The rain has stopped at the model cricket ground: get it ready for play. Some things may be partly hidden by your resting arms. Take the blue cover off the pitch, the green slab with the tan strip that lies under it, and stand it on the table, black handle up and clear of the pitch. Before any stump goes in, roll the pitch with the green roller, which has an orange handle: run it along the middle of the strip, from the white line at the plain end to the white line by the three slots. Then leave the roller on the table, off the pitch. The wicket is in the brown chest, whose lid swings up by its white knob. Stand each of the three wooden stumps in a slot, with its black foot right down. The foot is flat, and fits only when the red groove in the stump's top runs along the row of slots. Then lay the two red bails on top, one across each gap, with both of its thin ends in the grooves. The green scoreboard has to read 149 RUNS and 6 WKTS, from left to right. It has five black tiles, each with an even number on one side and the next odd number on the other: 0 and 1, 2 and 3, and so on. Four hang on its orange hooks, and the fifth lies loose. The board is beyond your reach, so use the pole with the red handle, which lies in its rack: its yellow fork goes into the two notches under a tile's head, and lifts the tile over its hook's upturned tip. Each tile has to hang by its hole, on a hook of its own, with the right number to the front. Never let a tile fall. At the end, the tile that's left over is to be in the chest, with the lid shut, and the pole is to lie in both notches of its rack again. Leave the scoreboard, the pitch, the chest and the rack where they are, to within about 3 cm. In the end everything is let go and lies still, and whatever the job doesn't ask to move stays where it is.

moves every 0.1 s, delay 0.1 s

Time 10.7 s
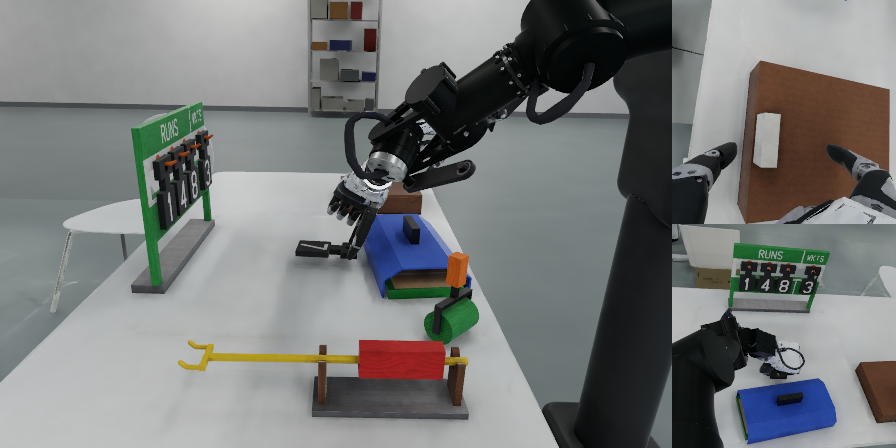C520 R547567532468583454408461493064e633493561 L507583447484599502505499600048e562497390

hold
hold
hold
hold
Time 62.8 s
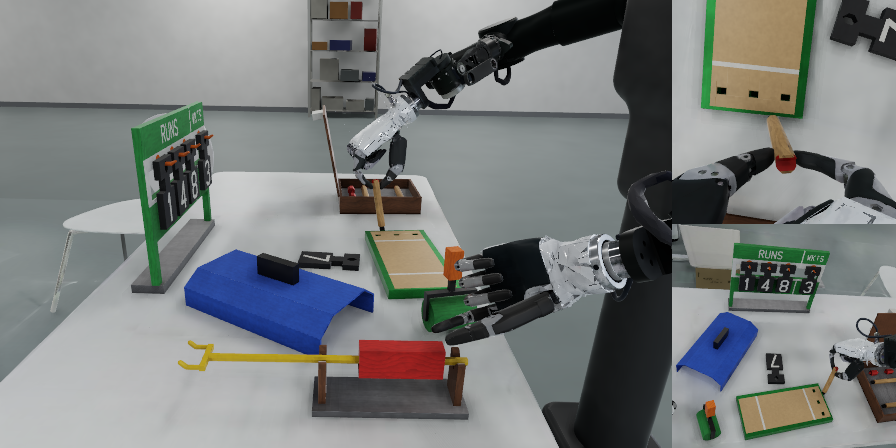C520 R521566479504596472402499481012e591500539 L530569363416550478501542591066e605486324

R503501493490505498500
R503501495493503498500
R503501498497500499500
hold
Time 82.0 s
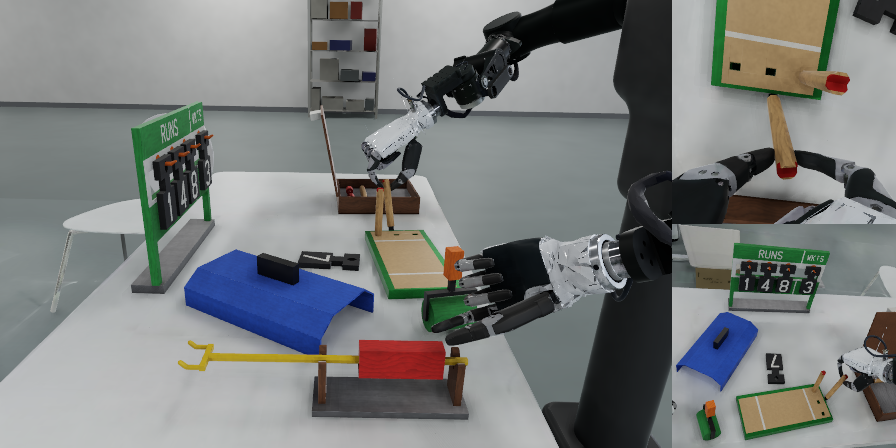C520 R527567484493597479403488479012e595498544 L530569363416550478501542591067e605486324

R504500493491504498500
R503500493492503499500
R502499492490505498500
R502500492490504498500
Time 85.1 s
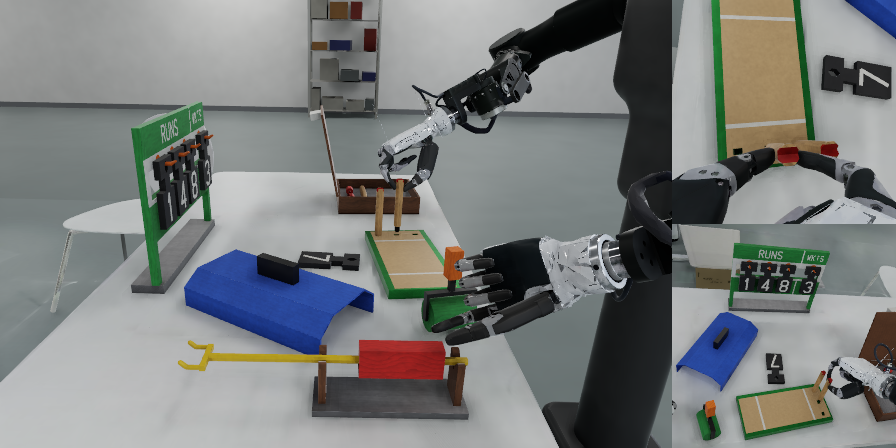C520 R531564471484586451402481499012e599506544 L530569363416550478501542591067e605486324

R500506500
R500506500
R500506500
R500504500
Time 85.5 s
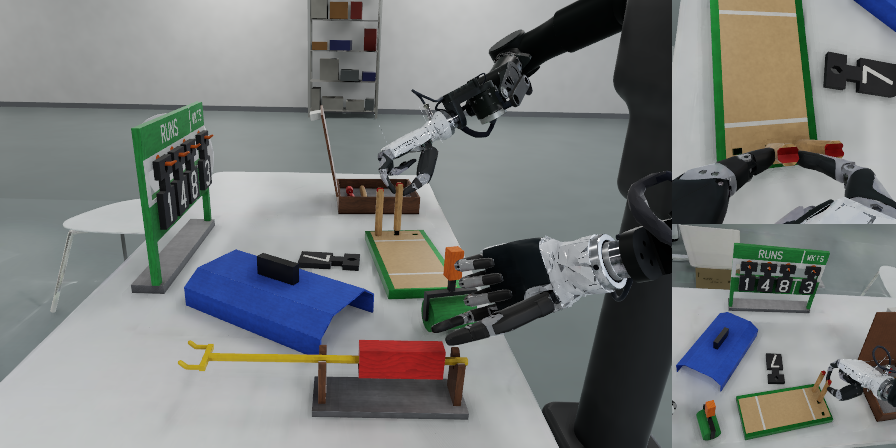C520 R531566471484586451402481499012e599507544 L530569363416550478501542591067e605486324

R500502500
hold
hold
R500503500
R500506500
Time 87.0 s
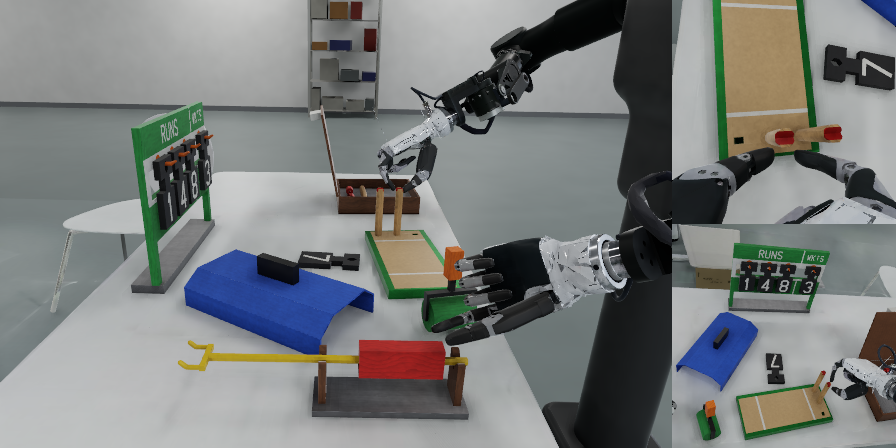C520 R531564477484586451402481498014e602504547 L530569363416550478501542591067e605486324

R494500536
R493500536502500499500
R494502537502500498500
R493502539502500498500
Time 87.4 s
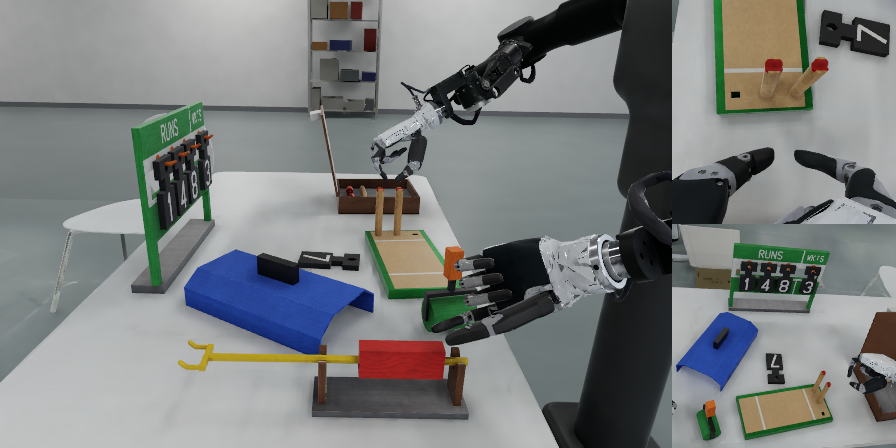C520 R529564491487587453401484497014e606499552 L530569363416550478501542591067e605486324

R495501523
R494501523
R494502529501499499500
R493503539
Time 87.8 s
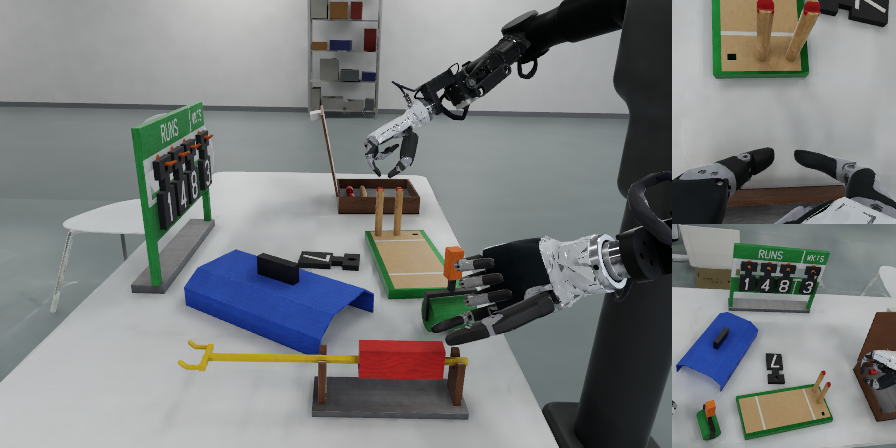C520 R526566502489588454401486496014e608496554 L530569363416550478501542591067e605486324

R496501523
R496503522501500498515
R495506529501499497515
R492507536501500499508
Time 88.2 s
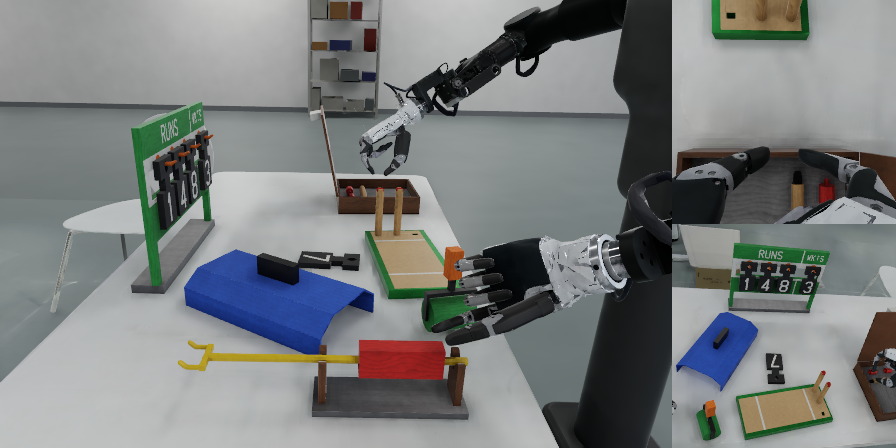C520 R524567514492589455401488495024e609495555 L530569363416550478501542591067e605486324

R496505521
R497508520501500499500
R496512526501499498500
R494512531
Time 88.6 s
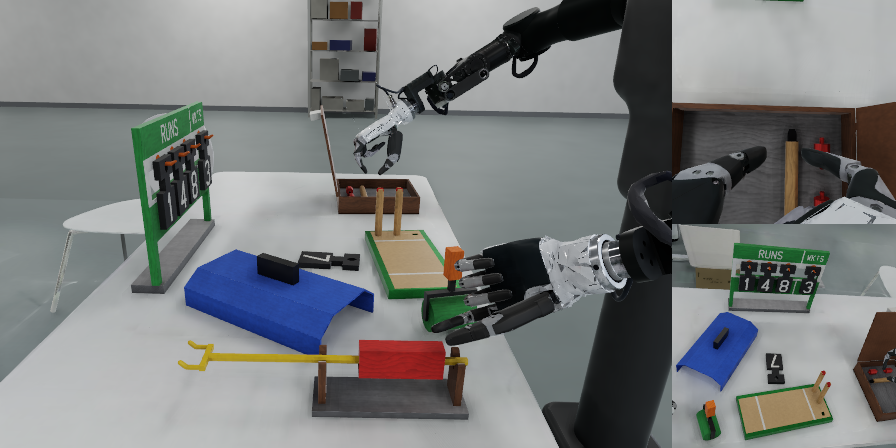C520 R522570525493590456401490495025e608495554 L530569363416550478501542591067e605486324

R496507518501500499500
R497507514
R497506514500499499500
R497507514
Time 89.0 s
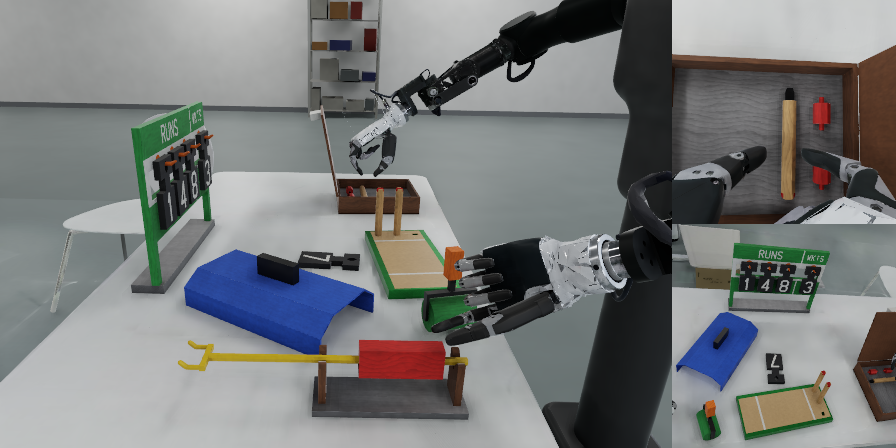C520 R521573533495590457401491494025e606497552 L530569363416550478501542591067e605486324

R497505510
R498505507501499499500
R498504506
R498502505
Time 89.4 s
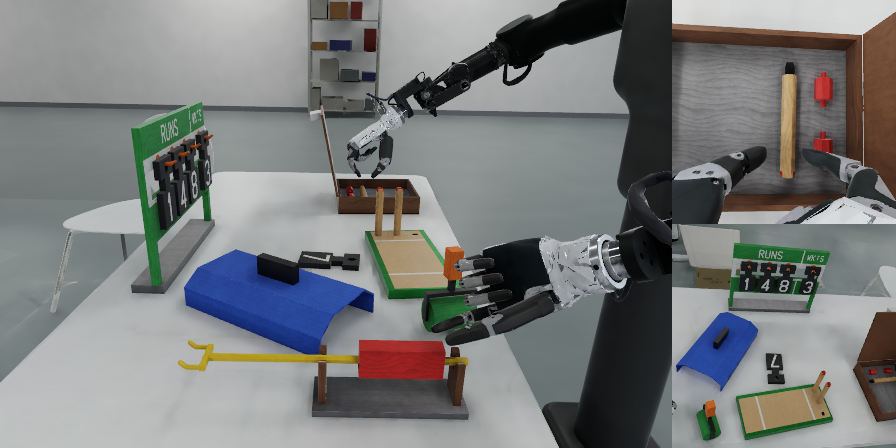C520 R519575537496590458400492494025e604499550 L530569363416550478501542591067e605486324

R499503506
R499503506
R499503505
R499502502
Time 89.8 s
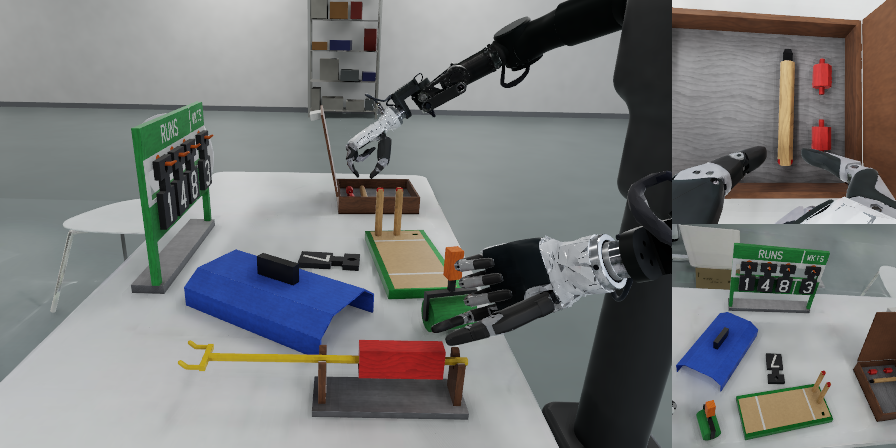C520 R519576539496590458400492494025e603500549 L530569363416550478501542591068e605486324

hold
hold
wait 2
R500507499500499499496
R500514499
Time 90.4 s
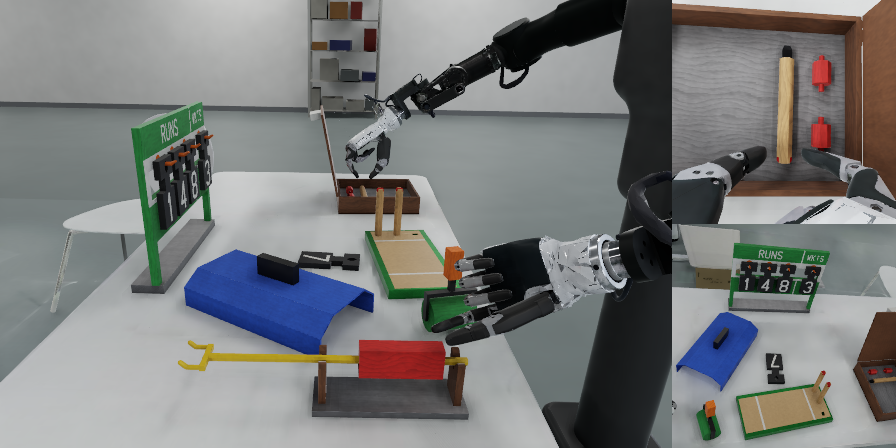C520 R519577540496591458400493493025e601502548 L530569363416550478501542591068e605486324

R500517497500498500500
R500518497
R499513498500499500495
R499508498500499500495
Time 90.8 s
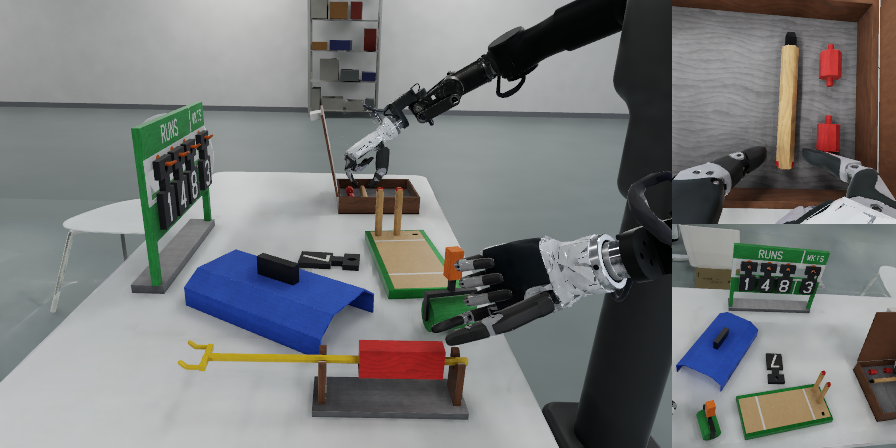C520 R519583539497591458401493491024e598506543 L530569363416550478501542591068e605486324

R499505499
R498505498
R498504499
R499503499500500499495
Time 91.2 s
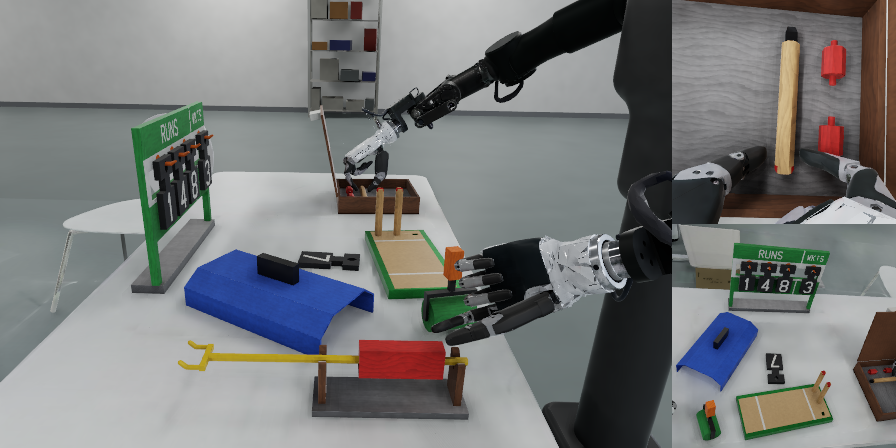C520 R518585539497590458401492491023e596508541 L530569363416550478501542591068e605486324

R501503499500500499495
R501503499500500500492
R501502499500500500492
R501501500500500500495
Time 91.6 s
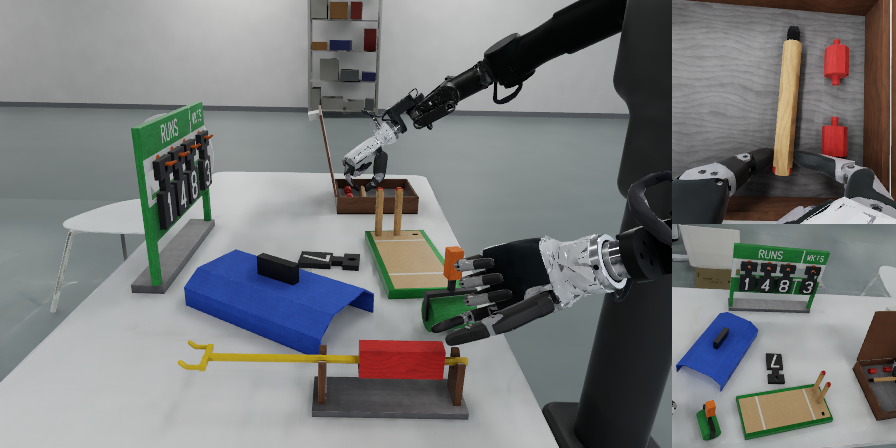C520 R518585539497591458401493491012e596509539 L530569363416550478501542591068e605486324

R501501500500500500495
R501501500500500500495
R501498500500500500505
R501495500
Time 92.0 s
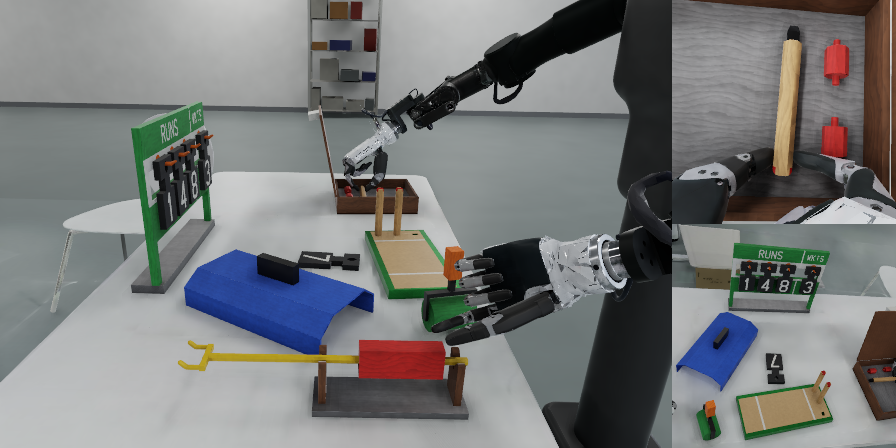C520 R518585539497591458401493491012e597507541 L530569363416550478501542591068e605486324

R500481501
R499469502
R497462504
R497462504
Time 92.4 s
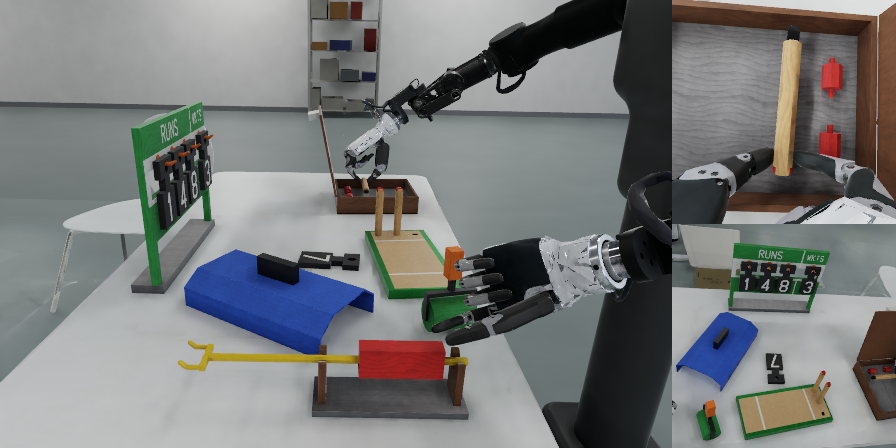C520 R519576538499590457401494490012e600502547 L530569363416550478501542591068e605486324

R497475503
R498489503
R499497501
R498498501
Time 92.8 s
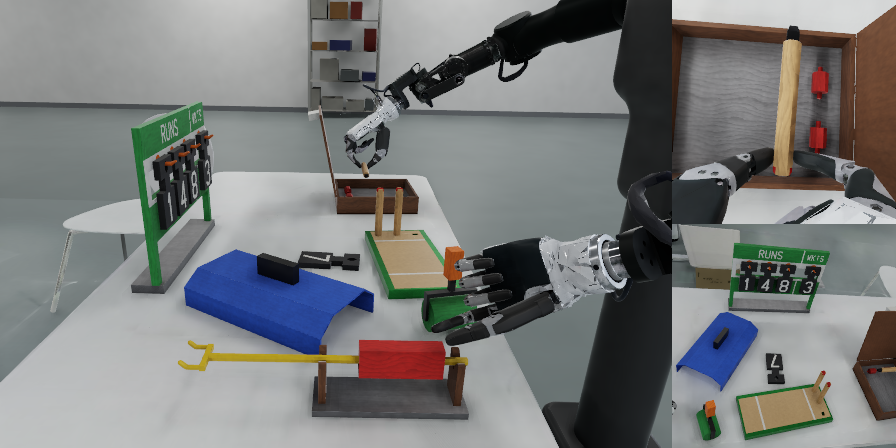C520 R519571539498591458401493490012e602497550 L530569363416550478501542591068e605486324

R498498501
R498498500
R498498499
R499498500
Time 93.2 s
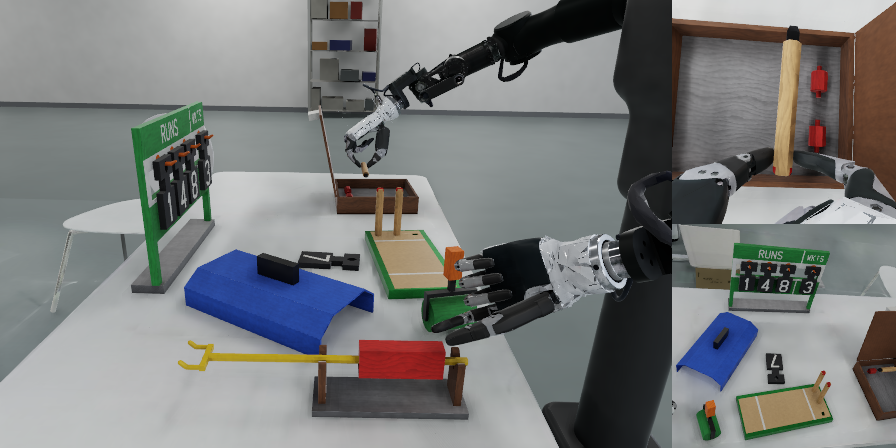C520 R518570539497591458401493491012e603496551 L530569363416550478501542591068e605486324

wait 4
R503500486507497501500
R507500471514493502500
R510499465515490503500
R510498468515490503500
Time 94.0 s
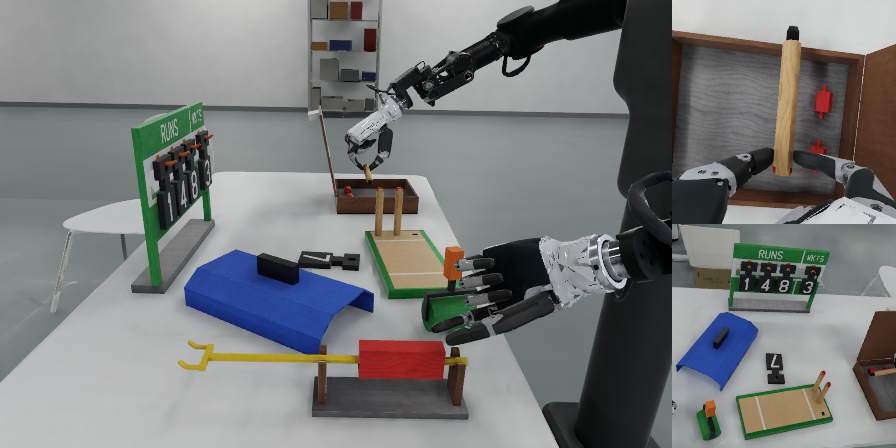C520 R520570530497596473402492481012e604493552 L530569363416550478501542591068e605486324

R510499467516491503500
R509498466516491503500
R509499465515490503500
R508499464515490503500
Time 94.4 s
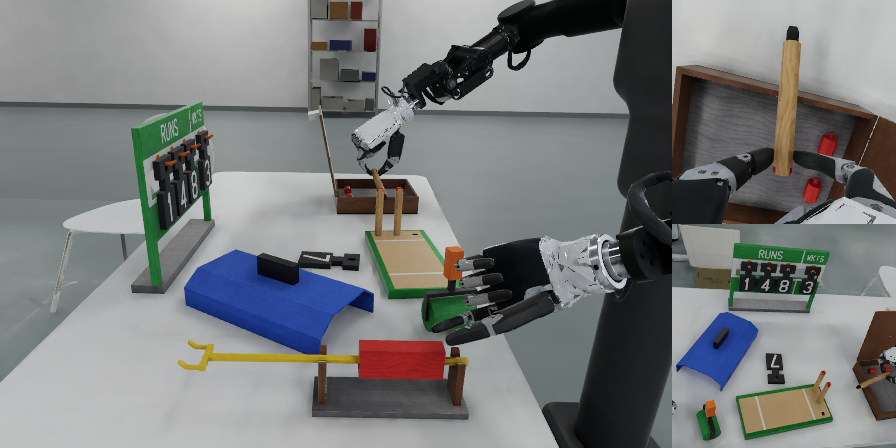C520 R524570517495600496406494467012e603491552 L530569363416550478501542591068e605486324

R508499464515491503500
R507499467513491503500
R505500476509493502500
R504501481507495501500
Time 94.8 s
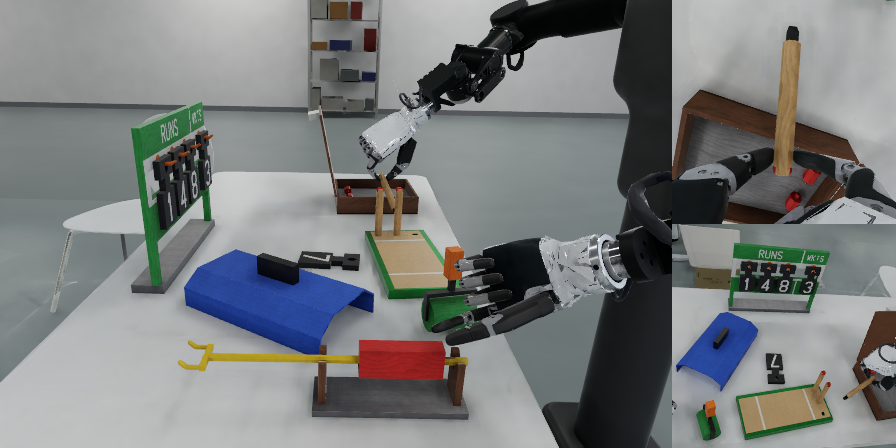C520 R527570505490599514411497455012e598492549 L530569363416550478501542591068e605486324

R503503483506496501500
R503503484505496501500
R503503488505497501500
R502502491503498501500
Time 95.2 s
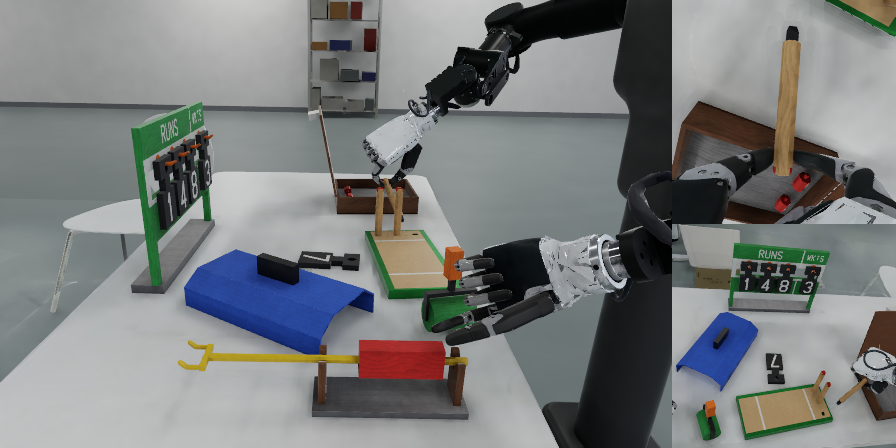C520 R528571499487597522413500451012e595494546 L530569363416550478501542591068e605486324

R501503493
R501505495e501511498
R501507496e502513498
R503511496
